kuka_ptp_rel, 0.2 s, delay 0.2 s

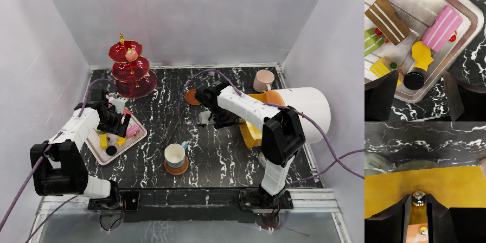R joints 38 107 89 -81 25 -55, 293 -207 143, 13 -43 -89, 99 8 10, 21. L joints 5 84 56 -44 7 21, 280 315 79, 32 -10 -94, -31 -95 0, 67. Camera -125 9 848, 51 2 -86, 0 -100 -2

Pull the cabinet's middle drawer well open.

R: PTP_REL {A1 -0.04, A2 -0.01, A3 -0.02, A4 0.02, A5 0.01, A6 -0.05}
R: GRIP(0.0)
L: GRIP(67.1)
